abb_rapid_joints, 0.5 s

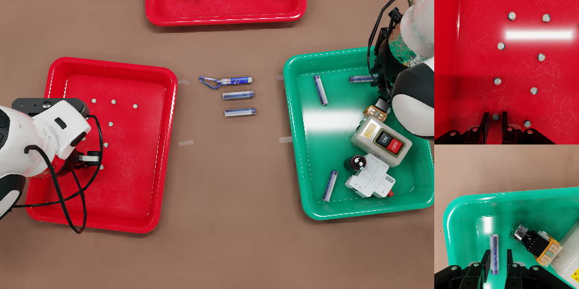R joints 5 28 15 -118 -12 144 118, 549 -319 50, -1 -1 -100, -100 -1 1, 24. L joints -15 20 -15 -142 13 160 -40, 393 273 17, 0 0 -100, -2 -100 0, 21. Camera 307 -18 865, 14 2 -99, -2 -100 -2
T_ROB_R: MoveAbsJ [5.4,28.1,14.8,-118.3,-11.8,144.4,117.7], vmax, fine, tool0;
T_ROB_R: g_MoveTo 24.1;
T_ROB_L: MoveAbsJ [-14.6,19.6,-15.0,-142.2,12.7,159.7,-40.4], vmax, fine, tool0;
T_ROB_L: g_MoveTo 20.7;

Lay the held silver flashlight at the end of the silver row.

T_ROB_R: MoveAbsJ [6.2,30.5,14.4,-116.7,-12.1,146.1,117.8], vmax, fine, tool0;
T_ROB_R: g_MoveTo 23.7;
T_ROB_L: g_MoveTo 20.1;
